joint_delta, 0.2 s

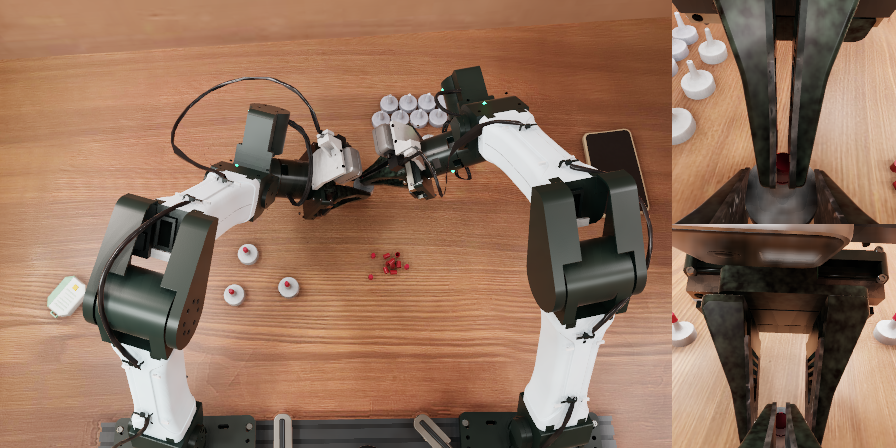R joints 12 124 85 -45 -64 -81, 375 -23 104, -12 90 -41, 99 12 -2, 7. L joints -17 118 63 2 56 45, 373 -12 79, 8 -88 -46, -99 -11 3, 32. Camera 27 9 911, 32 2 -95, -1 -100 -3

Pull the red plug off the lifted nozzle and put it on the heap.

R495486540429499477493 L506512488523502507488
